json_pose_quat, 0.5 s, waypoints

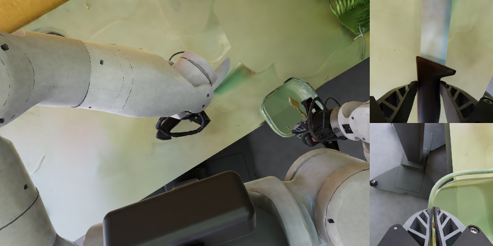R 96 -334 70, 8 28 -96, 98 15 12, 2. L 247 -61 96, 3 -2 -100, -87 -49 -2, 29. Camera 105 -20 812, 15 -5 -99, -33 -95 0
{"right": {"position": [0.096, -0.334, 0.070], "rotation": [0.061, -0.637, -0.757, -0.132], "gripper": 0.002}, "left": {"position": [0.247, -0.061, 0.096], "rotation": [0.000, -0.864, 0.504, -0.018], "gripper": 0.029}}

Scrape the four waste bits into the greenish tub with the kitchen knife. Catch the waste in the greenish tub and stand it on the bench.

{"right": {"position": [0.122, -0.327, 0.067], "rotation": [0.063, -0.637, -0.757, -0.132], "gripper": 0.000}, "left": {"position": [0.263, -0.052, 0.078], "rotation": [0.024, -0.870, 0.490, -0.038], "gripper": 0.000}}
